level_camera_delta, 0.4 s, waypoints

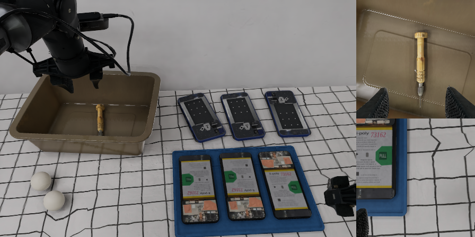R 280 440 242, -2 90 44, 100 0 5, 84. L -208 398 484, -9 94 34, 98 2 19, 44. Camera 554, -2 72 69, 100 2 0

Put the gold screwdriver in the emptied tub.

R500500500500501499501 L502496496500501500501
